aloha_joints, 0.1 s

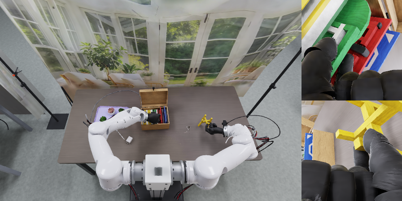R joints -19 -29 -43 -48 -95 48 -68, 447 -421 99, 68 9 -73, 13 -99 1, 6, tips 19 -133 189, 17 -153 185, -2 -123 118, 10 -123 107, 24 -120 99. L joints 22 -60 11 -72 96 -18 26, 513 7 104, 40 -2 -92, 7 -100 5, 18, tips -17 126 195, -18 153 192, -28 122 116, -12 121 111, 6 120 103. Camera -180 16 1365, 57 1 -82, -1 -100 -2
[0.380, -1.053, 0.198, -1.257, 1.676, -0.317, 0.452, 0.19, -0.017, 0.126, 0.195, -0.018, 0.153, 0.192, -0.028, 0.122, 0.116, -0.012, 0.121, 0.111, 0.006, 0.120, 0.103, -0.330, -0.506, -0.753, -0.844, -1.666, 0.834, -1.180, 0.06, 0.019, -0.133, 0.189, 0.017, -0.153, 0.185, -0.002, -0.123, 0.118, 0.010, -0.123, 0.107, 0.024, -0.120, 0.099]

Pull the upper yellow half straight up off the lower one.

[0.380, -1.053, 0.198, -1.257, 1.676, -0.317, 0.452, 0.22, -0.017, 0.126, 0.194, -0.018, 0.152, 0.192, -0.028, 0.122, 0.116, -0.012, 0.121, 0.111, 0.006, 0.120, 0.104, -0.283, -0.473, -0.762, -0.892, -1.692, 0.815, -1.171, 0.00, 0.019, -0.133, 0.189, 0.017, -0.154, 0.185, -0.002, -0.123, 0.118, 0.010, -0.123, 0.107, 0.024, -0.120, 0.099]
